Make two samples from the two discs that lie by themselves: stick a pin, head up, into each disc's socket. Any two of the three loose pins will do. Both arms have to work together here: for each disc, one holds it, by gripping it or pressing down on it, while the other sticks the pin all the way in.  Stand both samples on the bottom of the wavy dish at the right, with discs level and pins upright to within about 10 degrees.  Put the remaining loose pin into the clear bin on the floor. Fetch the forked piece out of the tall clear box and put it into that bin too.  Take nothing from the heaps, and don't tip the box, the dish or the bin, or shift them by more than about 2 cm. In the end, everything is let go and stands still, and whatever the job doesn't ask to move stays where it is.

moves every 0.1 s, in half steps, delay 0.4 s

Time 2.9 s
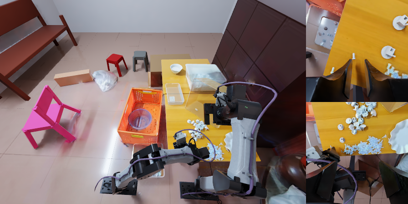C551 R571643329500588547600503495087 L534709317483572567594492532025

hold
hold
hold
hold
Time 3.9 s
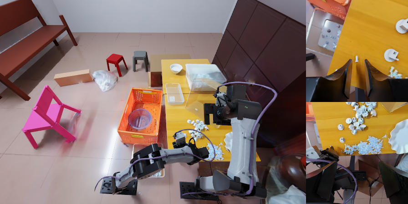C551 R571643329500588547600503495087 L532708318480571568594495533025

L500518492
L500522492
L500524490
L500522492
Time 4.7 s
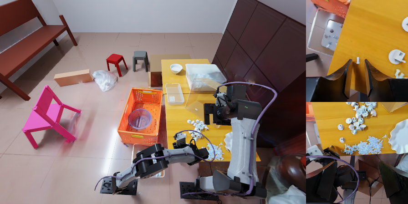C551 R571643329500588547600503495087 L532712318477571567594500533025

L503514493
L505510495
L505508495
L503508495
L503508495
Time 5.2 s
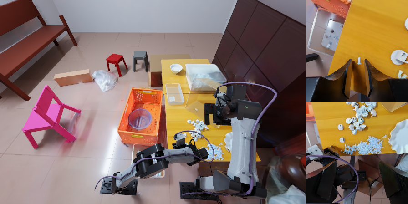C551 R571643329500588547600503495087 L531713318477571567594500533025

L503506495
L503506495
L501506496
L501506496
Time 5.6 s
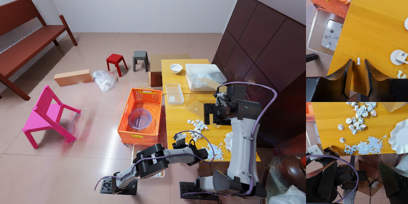C551 R571643329500588547600503495087 L531713318477570567595500533025

L501506496
L501506494
L501506494
L501506494498500498475
L501506494498500498475
L494506493496500503489
L492506491495498503494
L492506491495498503494
L492506491495498503494
L492506491495500503494
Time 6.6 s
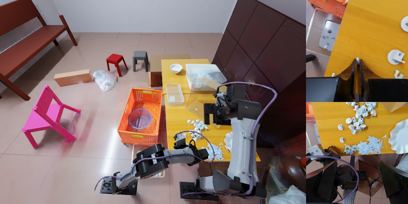C551 R571643329500588547600503495087 L532713318479570568595497532006

L492506491495500503494
L492506491495498503494
L493506493495498503494
L492506491495498503494
L492506491495500503494
L492506491495500503494
L493506493495498503494
L492506491495498503494
L492506491495498503494
L492506491495498503494
L492506491495500503494
L492506491495500503494
L492490491495498503494
L492474491495498503494
L493458493495498503494
L493442493495500503494
L485434515487494495494
L479430539481490486494
L466416574468482472494
L458404603459474461494
R489522496506500499494 L464398605456474452494
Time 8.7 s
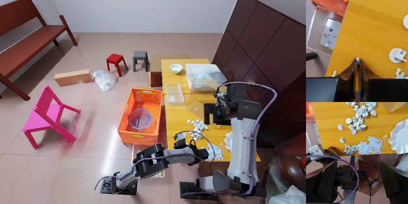C551 R571643329500588547600503495087 L532713317478572566595499533006

R478546494512502500494 L480398594452476446494
R462580485524504499484 L501408553450480445494
R447584488542504496487 L508416517448482447494
R444588497554506493480 L508432490445482450494
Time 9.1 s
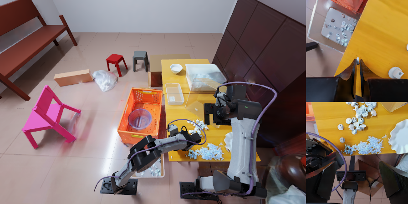C551 R571644329500588547600503495086 L524710328478585548589498546006

R449582512560508494487 L508440478441480451494
R454584524560512496481 L510444480441478451494
R455584528561514498488 L509446486439474451494
R459580529561516498481 L509450486439472451494
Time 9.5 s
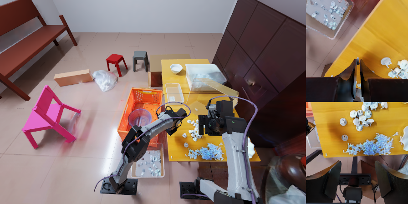C551 R563662322498587549600504497068 L521703342496597525578487562006

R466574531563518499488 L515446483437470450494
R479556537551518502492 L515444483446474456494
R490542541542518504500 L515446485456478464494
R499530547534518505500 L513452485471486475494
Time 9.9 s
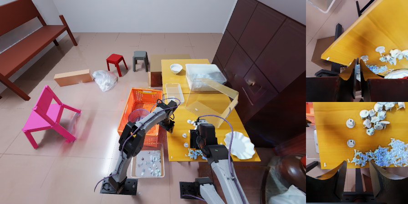C551 R553684318499577564600502500044 L522700341518598499567489573006

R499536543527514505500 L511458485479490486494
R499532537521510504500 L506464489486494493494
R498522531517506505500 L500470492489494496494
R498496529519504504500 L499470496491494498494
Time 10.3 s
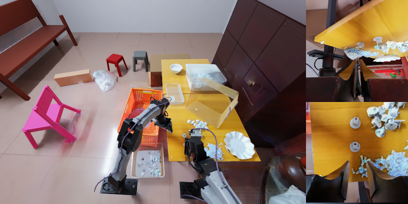C551 R549700318502566575600500497035 L523698340538591480556494582006

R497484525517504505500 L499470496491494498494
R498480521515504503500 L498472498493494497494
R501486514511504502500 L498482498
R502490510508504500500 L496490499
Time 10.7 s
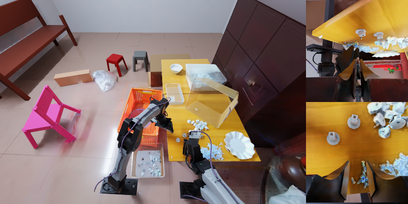C551 R550709320504564576600500494035 L524697339541588477555496583006

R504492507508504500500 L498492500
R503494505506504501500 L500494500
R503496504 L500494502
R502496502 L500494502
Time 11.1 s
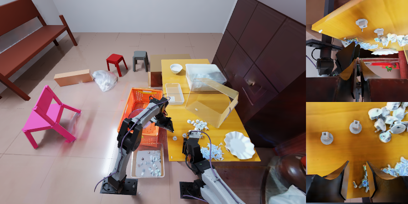C551 R549707323504561579600502494035 L524695338543587475553499585006

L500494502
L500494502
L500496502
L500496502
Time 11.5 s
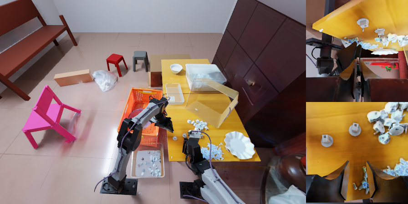C551 R549707323505559581600502493035 L524694338543587474553500585006

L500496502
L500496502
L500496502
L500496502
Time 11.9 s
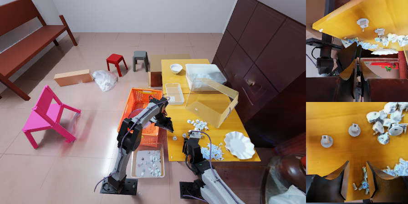C551 R549707323505558581600502492035 L524694338543587474553500585006

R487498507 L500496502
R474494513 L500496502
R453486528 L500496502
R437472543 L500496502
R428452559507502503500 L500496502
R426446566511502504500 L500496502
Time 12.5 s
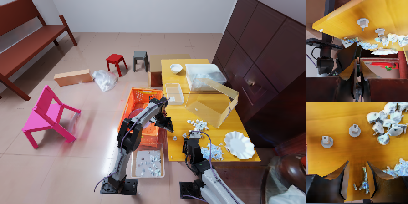C551 R549706323505558581600503492035 L524694338543587474553500585006

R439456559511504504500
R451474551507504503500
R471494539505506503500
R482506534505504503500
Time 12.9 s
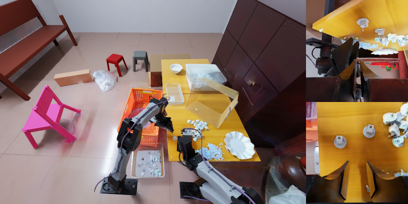C551 R539707327503561579600500496035 L524694338543587474553499585006

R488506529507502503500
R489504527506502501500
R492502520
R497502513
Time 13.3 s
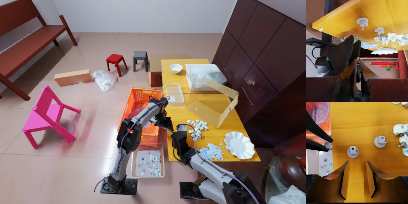C551 R533705332503561580600501495035 L524694338543587474553499585006

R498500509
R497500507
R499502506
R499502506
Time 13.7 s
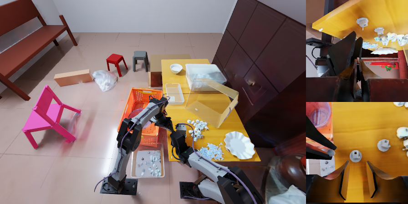C551 R532706335503559581600502494035 L524694338543587475553499585006

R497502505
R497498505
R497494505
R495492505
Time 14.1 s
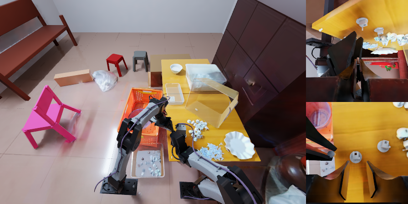C551 R532706335504558581600502494035 L524694338543587475553499585006

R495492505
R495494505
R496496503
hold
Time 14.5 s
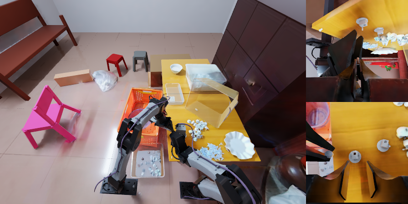C551 R532707335505559581600501493035 L524694338543587475553499585006

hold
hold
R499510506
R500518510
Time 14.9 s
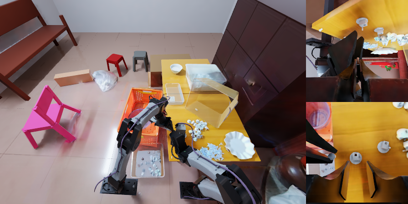C551 R532706336504558581600502493035 L524694338543587475553499585006

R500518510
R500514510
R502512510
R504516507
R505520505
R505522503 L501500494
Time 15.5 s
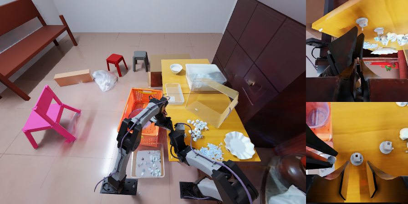C551 R531709337505559581600501494035 L524694338543587475553499585006

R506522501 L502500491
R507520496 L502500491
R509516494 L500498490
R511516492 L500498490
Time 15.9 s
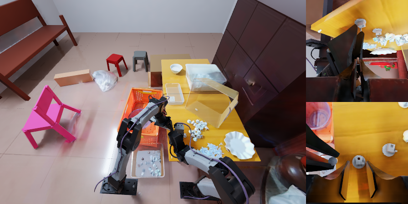C551 R530710338504558581600502494035 L523694340543587476552497585006

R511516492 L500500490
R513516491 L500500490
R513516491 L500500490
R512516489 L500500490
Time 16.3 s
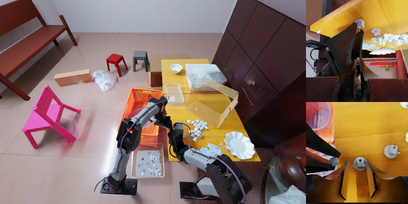C551 R530711339504557582600502494035 L523694340544587477552496585006

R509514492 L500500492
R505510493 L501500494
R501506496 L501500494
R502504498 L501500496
